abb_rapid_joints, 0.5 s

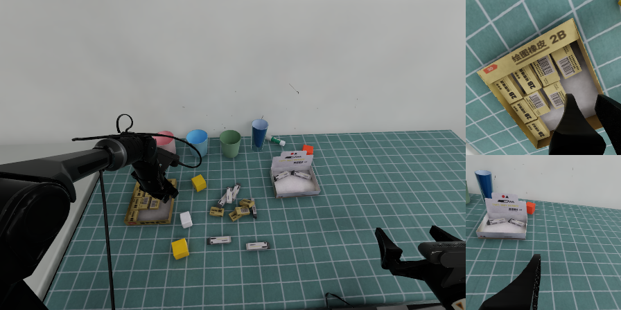R joints -5 1 0 -1 23 -7, 177 -318 177, 93 -10 -35, -5 -99 15, 100. L joints -9 108 -69 2 52 17, 355 249 54, 3 0 -100, -48 -88 -1, 29. Camera 25 49 603, 66 -3 -75, -3 -100 1
T_ROB_R: MoveAbsJ [-4.7,0.6,0.5,-1.0,22.6,-7.0], vmax, fine, tool0;
T_ROB_R: g_MoveTo 99.8;
T_ROB_L: MoveAbsJ [-9.1,107.6,-69.3,2.3,51.7,17.4], vmax, fine, tool0;
T_ROB_L: g_MoveTo 28.5;

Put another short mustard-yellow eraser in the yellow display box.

T_ROB_L: MoveAbsJ [-13.3,106.3,-67.9,-0.8,50.8,38.1], vmax, fine, tool0;
T_ROB_L: g_MoveTo 27.6;
